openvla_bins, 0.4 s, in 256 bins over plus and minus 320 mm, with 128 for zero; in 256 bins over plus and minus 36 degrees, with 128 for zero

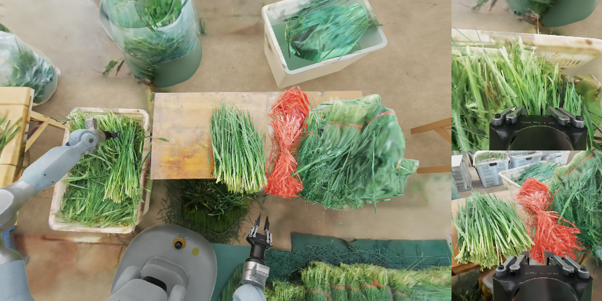R 149 262 806, 28 -63 72, 93 35 -5, 26. L -603 -100 1147, -1 -19 98, 100 -2 1, 17. Camera 1495, 0 -16 -99

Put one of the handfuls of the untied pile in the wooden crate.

128 128 128 128 128 128 65 130 124 99 128 127 128 56
